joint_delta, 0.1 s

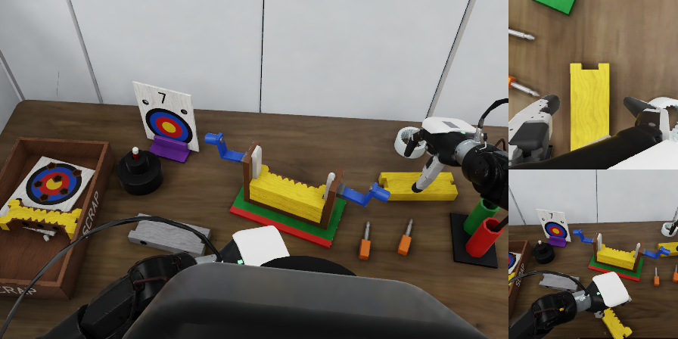R joints -72 -48 100 23 28 15 -4, 586 -280 73, 0 34 -94, 100 4 1, 73, tips -5 92 187, -5 184 182, -14 122 115, -33 124 111, -52 128 109. L joints -16 20 -35 -34 50 -7 -53, 307 8 76, -1 -15 -99, 36 -92 13, 60, tips 10 101 184, 8 180 179, 17 123 114, 36 124 110, 55 128 108. Camera -3 21 815, 61 2 -79, 4 -100 0

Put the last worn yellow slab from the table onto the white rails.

R502501499500503502501508t500501500i500500500m500500500r500500500 L516515491486489488505507t500500500i500499500m500500500
